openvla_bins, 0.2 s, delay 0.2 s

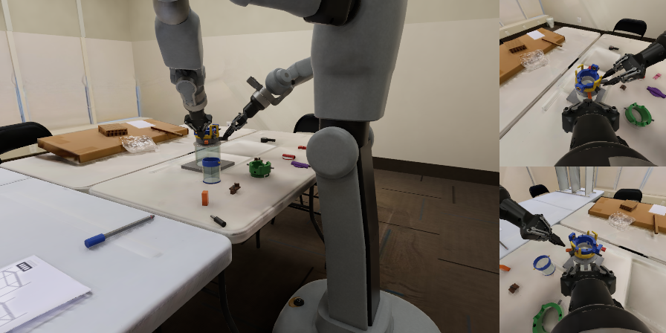R -99 -114 1245, -71 68 18, -4 -29 96, 31. L -171 -102 1165, 1 54 84, 100 0 -1, 0. Camera 371, 0 -96 -29

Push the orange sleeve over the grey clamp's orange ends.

130 127 128 128 128 128 79 128 124 120 128 128 128 0
